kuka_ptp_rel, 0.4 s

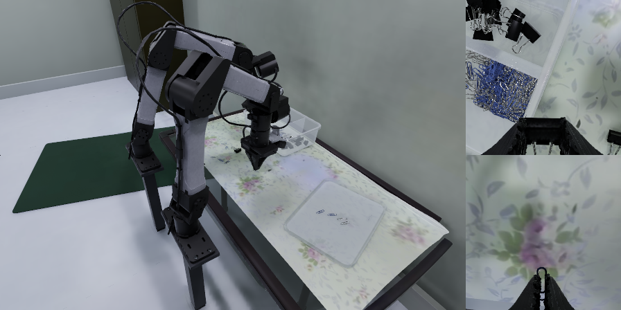R joints 15 97 67 -61 0 6, 276 -126 74, -3 0 -100, 13 -99 0, 6. L joints -19 111 93 -52 6 49, 417 38 128, 28 -22 -94, -91 -38 -18, 23. Camera -153 -679 631, 42 69 -59, 85 -52 0

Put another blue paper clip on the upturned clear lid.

R: PTP_REL {A1 -20.88, A2 6.64, A3 8.85, A4 -1.45, A5 0.13, A6 -3.35}
R: GRIP(0.0)
L: PTP_REL {A1 -1.84, A2 17.25, A3 27.06, A4 -1.44, A5 -0.46, A6 1.96}
L: GRIP(0.0)
